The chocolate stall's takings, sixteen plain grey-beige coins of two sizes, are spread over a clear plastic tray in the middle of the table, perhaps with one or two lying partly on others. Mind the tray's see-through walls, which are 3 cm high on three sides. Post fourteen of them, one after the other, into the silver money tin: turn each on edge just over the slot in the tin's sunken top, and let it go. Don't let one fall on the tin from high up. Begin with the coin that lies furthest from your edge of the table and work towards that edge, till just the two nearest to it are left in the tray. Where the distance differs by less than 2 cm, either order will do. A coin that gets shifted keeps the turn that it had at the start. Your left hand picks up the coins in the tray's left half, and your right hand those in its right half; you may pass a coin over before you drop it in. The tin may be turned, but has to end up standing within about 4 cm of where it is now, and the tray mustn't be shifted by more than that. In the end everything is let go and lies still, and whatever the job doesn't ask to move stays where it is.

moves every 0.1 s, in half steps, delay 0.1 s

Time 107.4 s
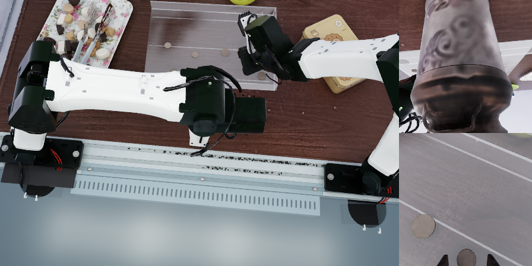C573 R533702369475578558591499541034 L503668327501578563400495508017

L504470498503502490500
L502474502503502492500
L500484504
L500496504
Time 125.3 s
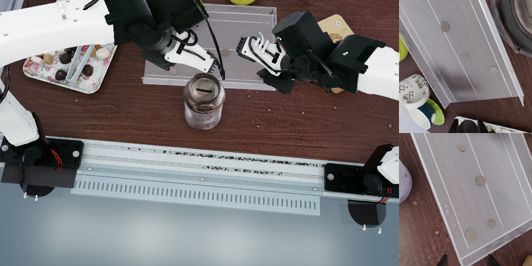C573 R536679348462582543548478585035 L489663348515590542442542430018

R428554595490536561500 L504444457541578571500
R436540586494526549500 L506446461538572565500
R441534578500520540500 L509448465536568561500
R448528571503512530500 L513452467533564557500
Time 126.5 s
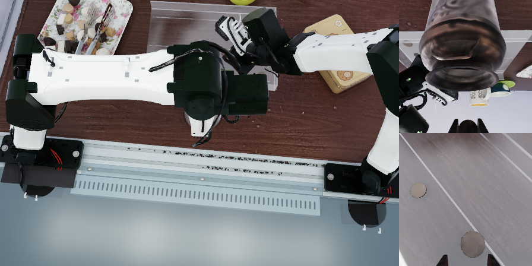C573 R521703369452576544565498576035 L503658328504579561400500505018

R484490528507504513500 L507500491510510501500
R486484525507504513500 L504506496510508499500
R490484523505504514500 L504508498510506499500
R490484523505504512500 L504502500510506497500
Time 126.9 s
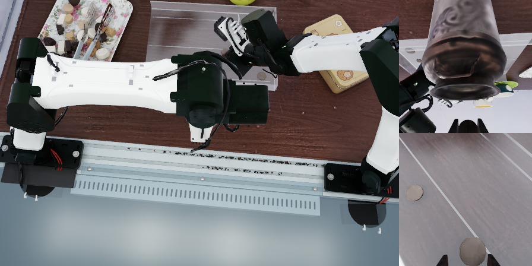C573 R520704369451575544566498575035 L503662326503579561400497508018

R492484521505504512500 L506494501509504493500
R492486521505502512500 L504496502509504493500
R492486519505502510500 L504496502509504493500
R493490513503502508500 L504490500509504493500
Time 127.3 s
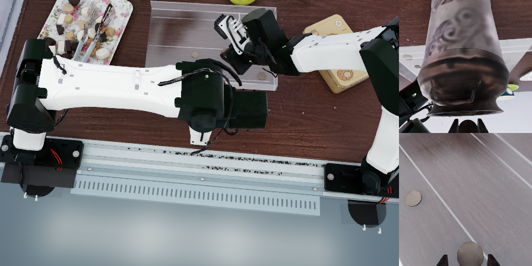C573 R520703371450573546566499575035 L503666326502579561400497508018

R495492507 L506486499509504493500
R496496500 L504482500509504491500
L502482502507504493500
L502478502507504493500
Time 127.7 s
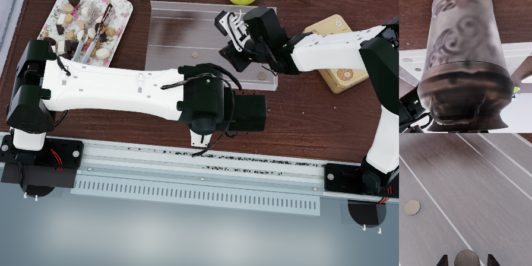C573 R519702372448571547567500574035 L503668326502579562400497508018

L502472500507504493500
L502472500507504493500
L502472500505504493500
L502472500505504493500
L500474500505504493500
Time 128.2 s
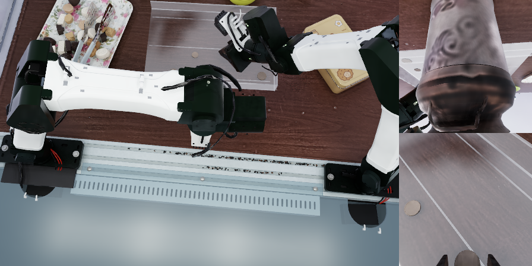C573 R519702372448571547567500574035 L504668326503578562400497508018

L500474500505504493500
L498478500504502496500
L500484502
L500494502
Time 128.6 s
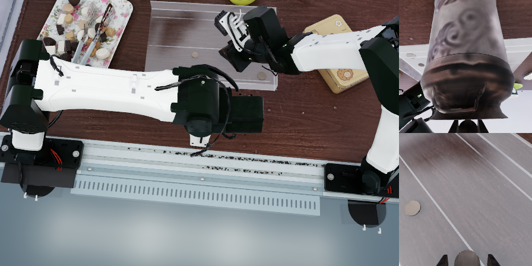C573 R519702372448571547567500574035 L504665326506577564401500510018

hold
hold
R502508498 L500500502500500500517
R502514498 L500500500500500500517
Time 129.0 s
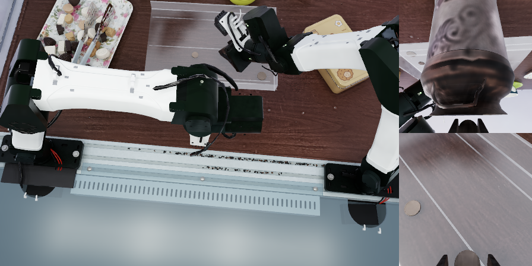C573 R519702372448571547567500574035 L504665326506577564401500510021

R502520498 L500500500500500500514
R502524498
R502524498
R502516498
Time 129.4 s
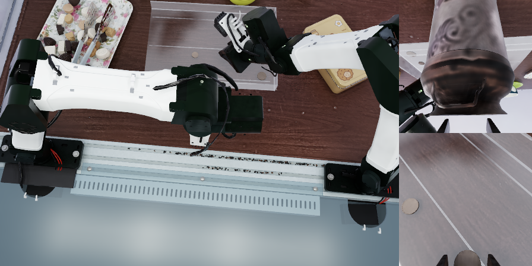C573 R519704372448572546567500574035 L504665326506577564401500510034

R504508498
R504508496
R504508496
R504508496
R504508496
R506510495
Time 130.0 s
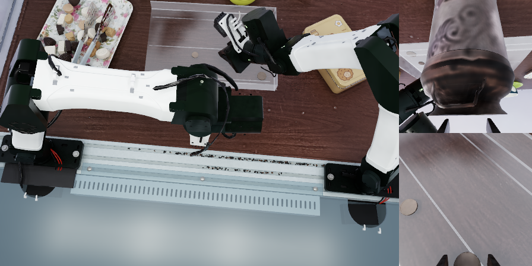C573 R519704373448571547567500574035 L504665326506577564401500510034

R505510493
R505512493
R504506498
R504506498
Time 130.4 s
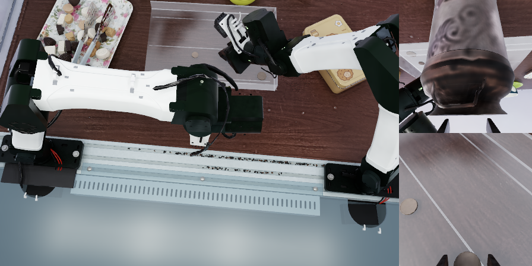C573 R519704372448571547567500574035 L504665326506577564401500510034

R504506498
R504506496
R504506496
R504506496
R504506498
R504506498
R504506498
R504506498
R504506498
R504506496
R504506496
R504506498
R504506496
R504506498
R504506498
R504506498
R504506498498500498495 L496490498
R504506498498500498495 L492480497
R504504498498500498492 L473454492498500498500
R504504498500500498492 L457430488495498494500
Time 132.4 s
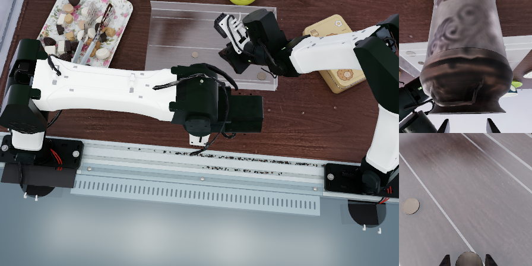C573 R518704372447571547566501575030 L503664326506577564401499510034

R504504500500500496492 L428416483482482476500
R504504500500502496492 L406414481466468459500
R506492499500502496492 L398444485448444443500
R506482497500502496492 L395482494434428436500
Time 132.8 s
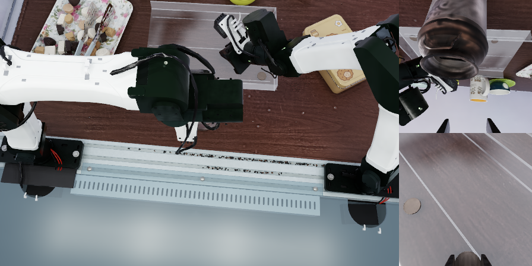C573 R518704372447571546566501575023 L492648324516580558402518501034

R511454487501498490495 L416522504425412433500
R516426478505494486506 L438544508421406431500
R524390456513480467500 L471554509419402423500
R521354446524468454500 L489554513420400419500
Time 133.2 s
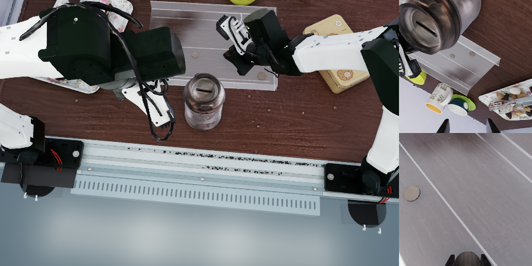C573 R524703368454578542565497576023 L475650328520590539421538453034

R508326435535448441500 L508556521420398415500
R498314436542432430500 L523556530421400411500
R498326436543420420500 L542564544421404409500
R510350431540414410500 L558568557423408407500
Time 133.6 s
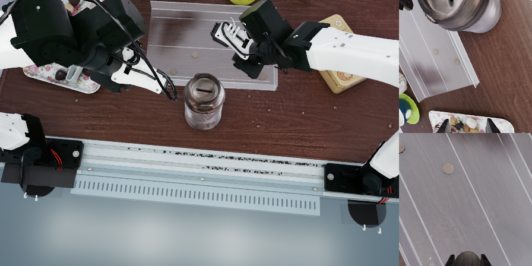C573 R524683357469586542536470588023 L468661334535590525472535411034

R512370431537410404500 L579570573431420410500
R512376435537408404500 L594570584442432413500
R503388444536408408500 L607562589457452428500
R499404450534410408500 L611560590470468440500
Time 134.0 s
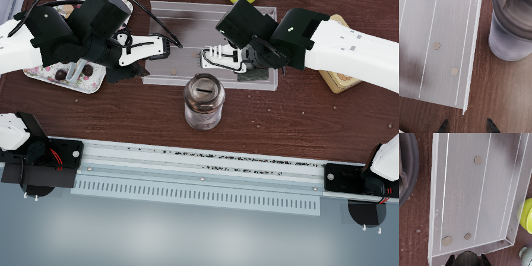C573 R524667345490589545477454586023 L473676345553582519519510402034

R492420457530414413500 L606550585484482455500
R487422463529416419500 L598546579493490465500
R479422470527422427500 L585540570497496472500
R473424472528426433500 L581532569500498476500
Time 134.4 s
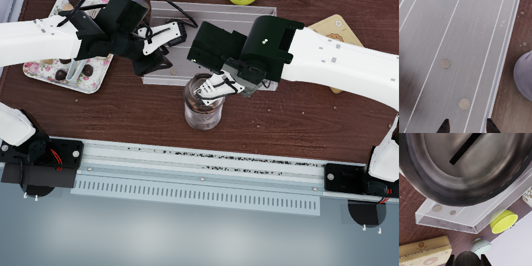C573 R521660337507585552427468561023 L484689356559579518529501404034

R466430475527434439500 L578520565502500478500
R462436475525438443500 L574518561502500478500
R456444480524446454500 L565520550502500480500
R454450480520450460500 L556526545500500482500
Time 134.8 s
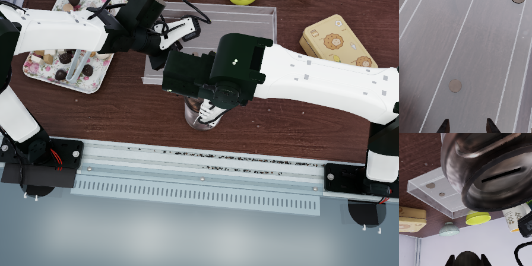C573 R514656332514577562406491533023 L492695364561577520530501404034

R450462481518462474500 L548524536501500484500
R444470481515470485500 L545522534501502484500
R448482483512478495500 L539518529501502484500
R454490484510484503500 L534516523499502484500
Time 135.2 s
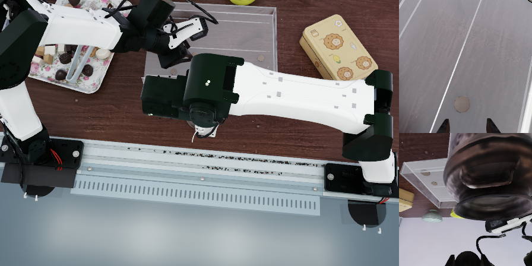C573 R507657329515573567402505517023 L496700367561577520530501405034

R467490489509490507500 L528512518499502484500
R471488493509492511500 L523506514499502484500
R475492494509494513500 L521498512499502484500
R478500496509494511500 L519496510499502486500
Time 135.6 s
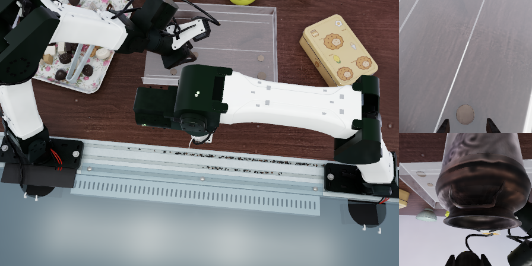C573 R505659327514572567401507514023 L497702368562576520530501405034

R478500496507494511500 L517498508497502486500
R478494498507496515500 L517498508497502488500
R478490498508496517500 L517498508497502488500
R480490498507496515500 L515498507497500488500
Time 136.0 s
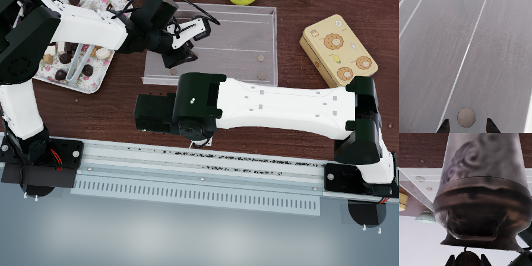C573 R505665327516572567401509513023 L497702369563575520529500404034

R478484498508496517500 L513496505499500490500
R478478500508496519500 L510494503499500494500
R480478498508496517500 L504496500
R481478494506496518500
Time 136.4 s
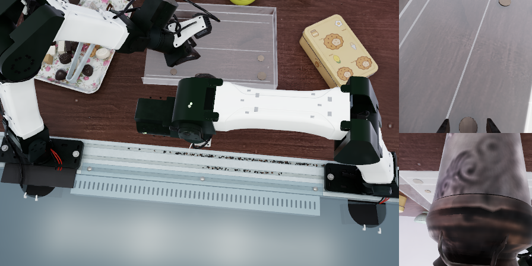C573 R505667328515570570401509513023 L499702370567572519529498404034

R483476492502496518500
R485476489499498516500
R485476487497498516500
R485474487497498516500
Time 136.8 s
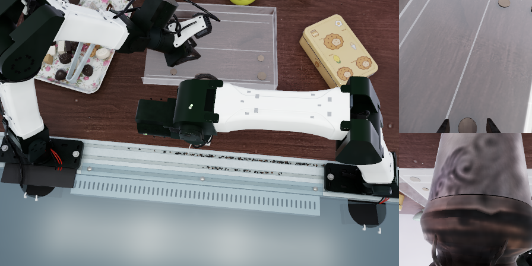C573 R505667328515569571401508513023 L499702370567572519529498404034

R485476487497498516500
R485476487497498516500
R485476487497498514500
R487476489499498512500
R491478495501498510500
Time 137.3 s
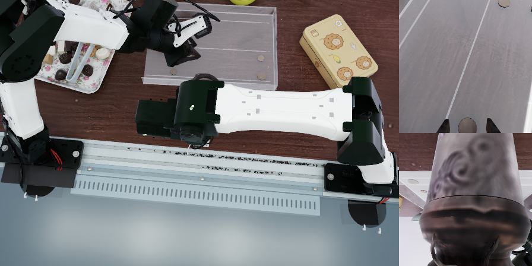C573 R504667327512571570401505512023 L499702370567572519529498404034

R494480503503500508500
R495482507503500506500
R499488506
R499494506
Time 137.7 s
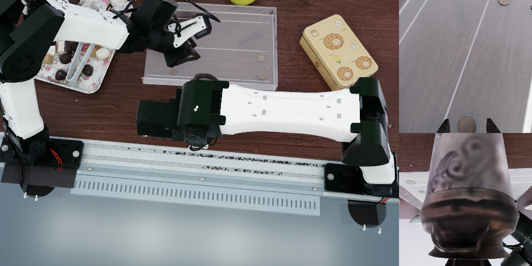C573 R503665326509571569401502511023 L499702369566573519529498404034

R499496506
R499496506
R499496506
R501498506
R502500504
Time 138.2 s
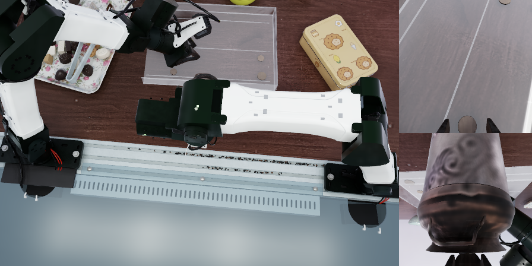C573 R502664326508571570401500511023 L499702369566573519530498404034

hold
hold
hold
hold
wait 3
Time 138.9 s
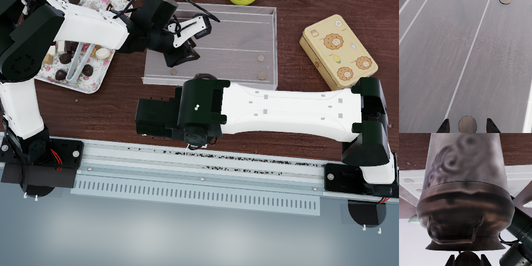C573 R503664326508571570401501511023 L499702369566573519530498405034

R502504500500500498514 L502506500
R502504500500500498513 L500512500
R502504500500500498510 L500518500
R502504500 L500522502
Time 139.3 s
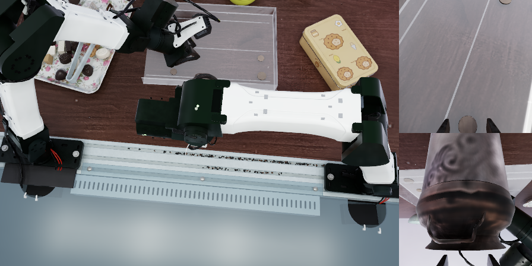C573 R503664326508571570401501511035 L499702370566573519530498405034

L500526500
R502504500 L500520500
R502504500 L500512500
L498508498
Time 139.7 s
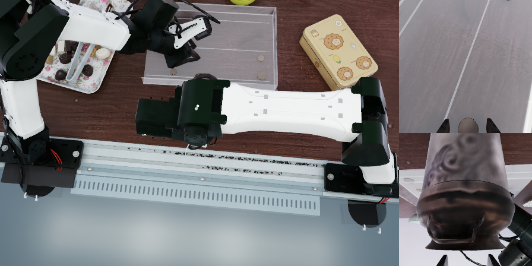C573 R503664326508571570401501511035 L499704370566573519530498405034

L498508498
L498508498
L498508498
R500504500 L498508498
L498508498
L496510496
L495512494
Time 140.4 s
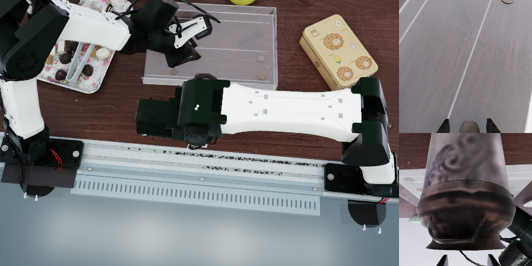C573 R503664326509571570401501511035 L500703370567572520530499404034

L493512495
L496508496
L498506498
L498506498
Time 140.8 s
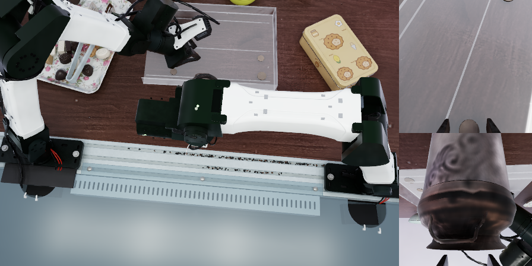C573 R503664326509571570401501511035 L499704370567572520530499404034

L498506496
L498506496
L498506496
L498504496
L498504498
L498504498
L498504498
L498504498
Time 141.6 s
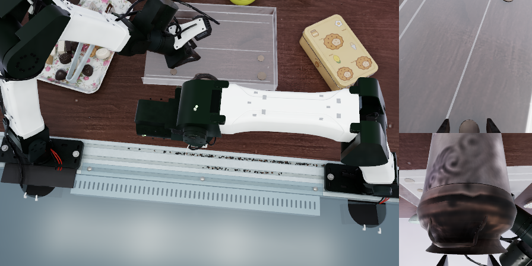C573 R503664326509571570401502511035 L499704370567572520530499404034

L498504498
L498504498
L498504498
L498504498
L498504498
R502492498500500502495 L498504498500500500495
R504486496500500502495 L498504498500500500495
R515468489500498502494 L498504498500500500492
R525452484 L498502496498500500492
R548432473500494504500 L497492494498502500492
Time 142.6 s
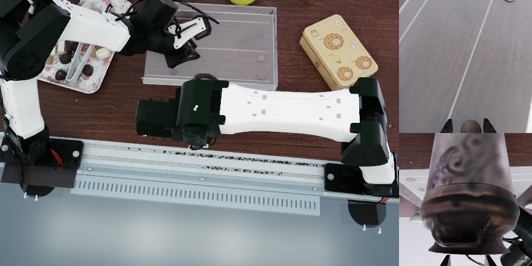C573 R504664326511571570401504511029 L499704371567572520530499405025

R567412462501490506500 L497480494498502500492
R590406449501488508500 L497464494498502500492
R607414446501486506500 L499446494500502500492
R616440449500486502500 L497436494500502500492
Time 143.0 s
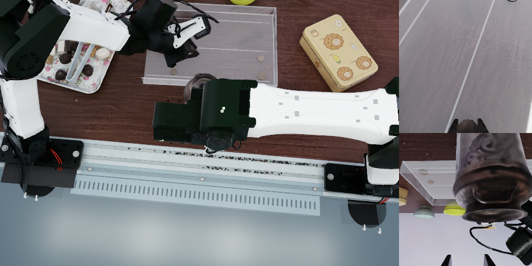C573 R516651320504571571400501505029 L498704370565574519530498405017

R618460453500484500500 L500428496502502498495
R619474457501490506500 L490404501510502499495
R621480461499494512500 L484380503518502500506
R621490467497512528500 L460350498536512517500
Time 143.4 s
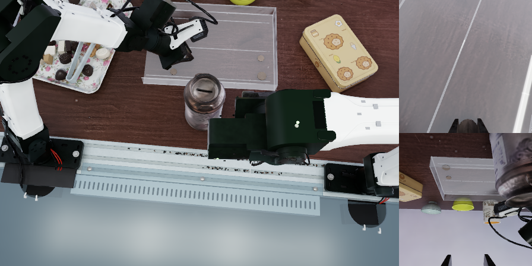C573 R532647314499571571400500499029 L494702366559579515530495405017

R622500475496530545500 L441332495551522531500
R613512485492556565500 L428334483563538554500
R606522492489574579500 L421350467567552572500
R587530504488592587500 L425376451566570588500
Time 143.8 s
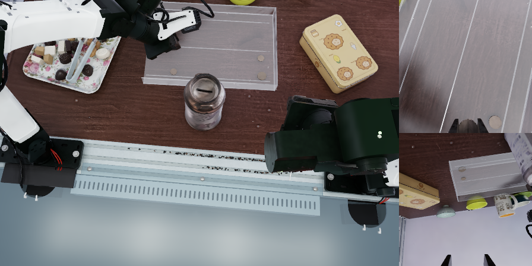C573 R550646312494571570404476516029 L485681364546585525516520403017

R573536509486600592500 L425394447563578597500
R558540517487610594500 L435404448561586599500
R548542522487614594500 L445404451559590597500
R536542525489618595500 L464410455556590589500
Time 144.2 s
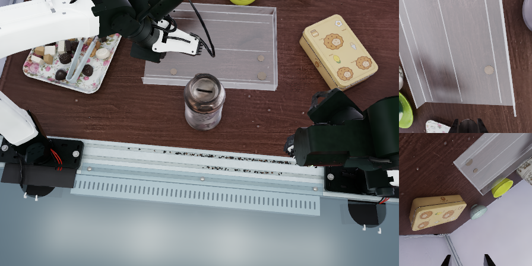C573 R561649315499571570437445555029 L479670354518592534463539415017

R527544528491620597500 L478418458554590585500
R515546531497620597500 L493432463552586580500
R509548535501622596500 L505434463549582574500
R500550540505622596500 L521434466546576564500
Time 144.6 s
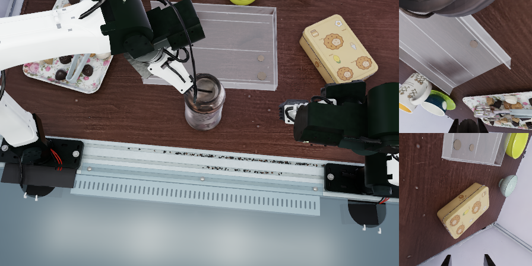C573 R567654320509573568501432573029 L480663344501587549418529450017

R492552545507622596500 L533432467546572558500
R483558550511622593500 L545436466543566548500
R477558554515620593500 L551442465540560542500
R470562563518620591500 L557448467533550531500
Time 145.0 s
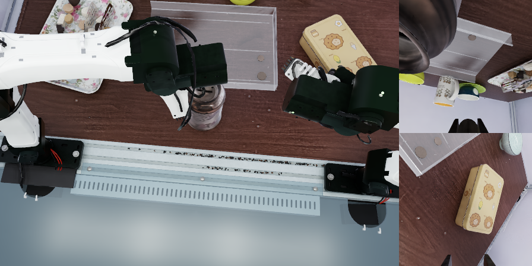C573 R567660328520574564563440549029 L487658336498579562401509486017

R464566570522618590500 L561454468528540521500
R457568576526614586500 L558462473521530510500
R447566583528608584500 L554468473516522503500
R440562586529594576500 L546476478512516499500
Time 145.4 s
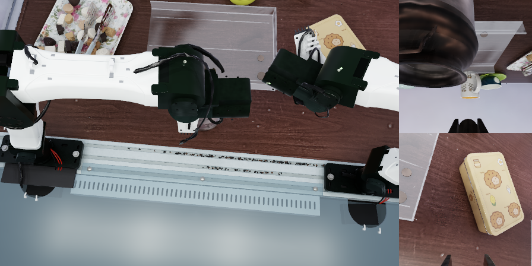C573 R565671338530575558593463500029 L497658330501574567400498503017

R432554589531584571500 L542480480512512495500
R430546587528566560500 L535484487510510495500
R431544583523554550500 L527486489509508493500
R437544574518538539500 L524484494509506491500
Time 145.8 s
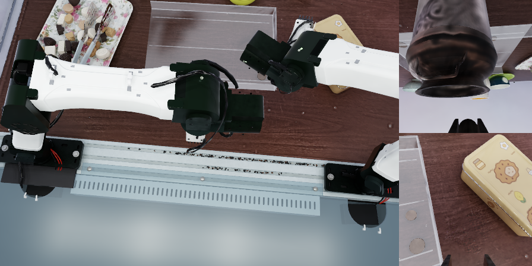C573 R557681351534576556592485464029 L501661327502574567400496507017

R442544568513526529500 L522486498509506489500
R447542559510518523500 L520488500509506487500
R449540557508514519500 L516494501509504489500
R454538550508510517500 L512498503509504491500
